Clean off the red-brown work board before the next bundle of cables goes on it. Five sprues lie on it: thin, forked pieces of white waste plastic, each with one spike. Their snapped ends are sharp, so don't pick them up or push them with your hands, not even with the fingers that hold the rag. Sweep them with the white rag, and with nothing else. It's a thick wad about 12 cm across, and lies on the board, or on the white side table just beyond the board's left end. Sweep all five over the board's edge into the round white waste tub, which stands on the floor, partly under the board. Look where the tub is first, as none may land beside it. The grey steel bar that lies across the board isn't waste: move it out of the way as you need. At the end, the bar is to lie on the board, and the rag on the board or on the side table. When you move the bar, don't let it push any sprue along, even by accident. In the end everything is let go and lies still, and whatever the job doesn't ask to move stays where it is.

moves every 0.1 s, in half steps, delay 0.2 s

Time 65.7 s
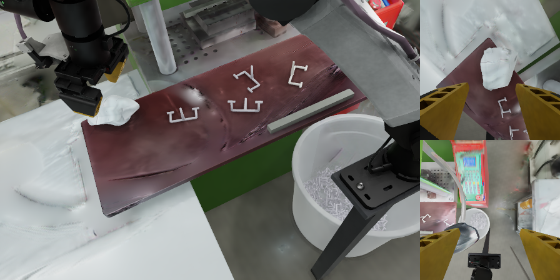C554 R636538417480588543590499544094 L442591346478597505526501597073

L496516508499498498500
L494530514499496496500
L491546519498494494500
L491550519498494494500
L493544511499494496500
L495538504
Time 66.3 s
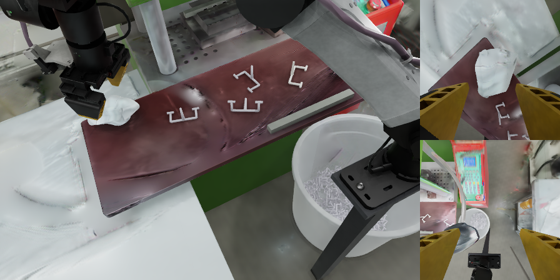C554 R636538417480588543590499544094 L441598349481598505524500597073

L497532497
L506536494
L518536490496498493500
L520528490496498493500
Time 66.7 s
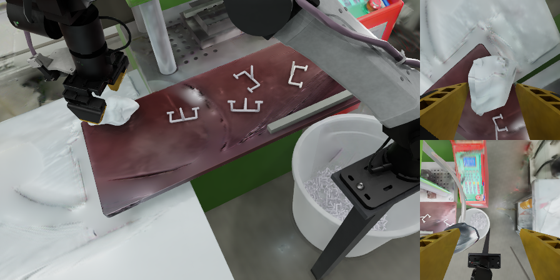C554 R636538417480588543590499544094 L438602351478597506523499597073

L516520491496500493500
L516516491496500493500
L514514491496500495500
L514514491496500495500
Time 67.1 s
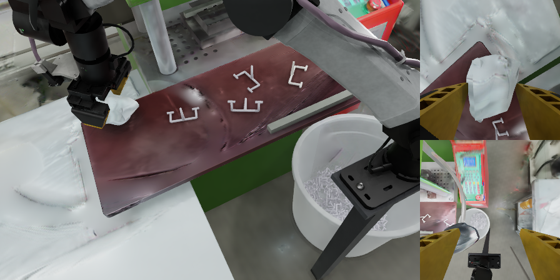C554 R636538417480588543590499544094 L438604351479598506523499597073

L514512491496500495500
L508506493
L505502494
L503498495
